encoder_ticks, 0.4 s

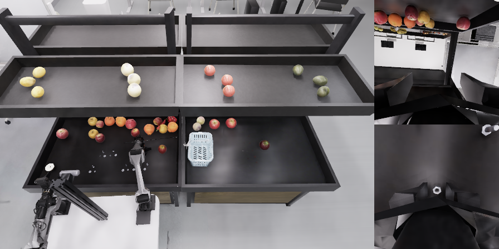R joints 9 143 -98 1 52 -1, 443 -221 16, -3 0 -100, -17 99 0, 29. L joints 3 0 2 6 14 -10, 182 312 276, 99 8 -15, -9 99 -9, 86. Camera -445 -565 1627, 60 -2 -80, -4 -100 0
2152,3680,932,2064,2639,2034,29,2077,2048,2069,2113,2203,1933,86

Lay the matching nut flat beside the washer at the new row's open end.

2152,3682,932,2064,2634,2034,27,2077,2048,2069,2113,2203,1933,86
